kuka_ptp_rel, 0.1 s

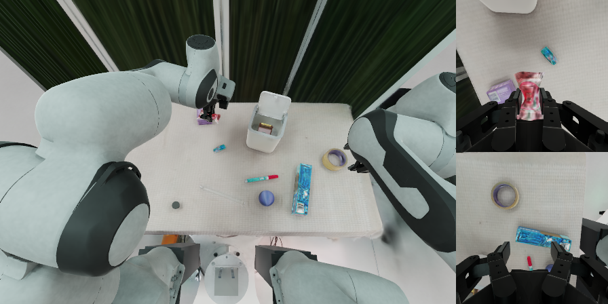R joints -8 -31 -11 -150 -6 120 31, 351 -374 279, 0 0 -100, -100 0 0, 60. L joints -20 12 3 -119 -1 131 42, 552 82 184, 0 0 -100, -97 24 0, 25. Camera 109 2 873, 39 1 -92, 3 -100 0

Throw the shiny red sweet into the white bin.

R: GRIP(60.3)
L: PTP_REL {A1 -0.72, A2 -0.02, A3 -0.76, A4 0.86, A5 0.12, A6 -0.84, A7 -1.50}
L: GRIP(0.0)
